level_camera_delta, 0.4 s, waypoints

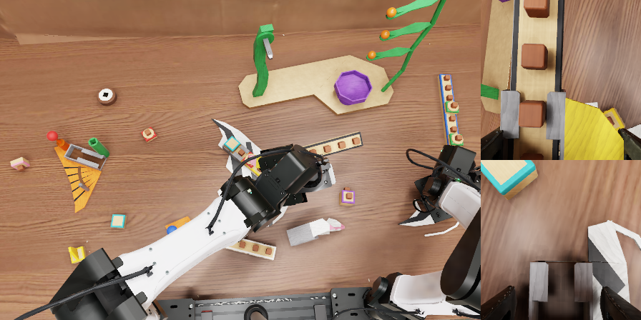R 489 866 215, 48 87 15, 31 0 -95, 58. L 104 721 247, 33 75 57, 27 50 -82, 74. Camera 888, 0 94 34, 100 0 0

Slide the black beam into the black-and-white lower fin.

R501501499499500500457 L500500500500500500459
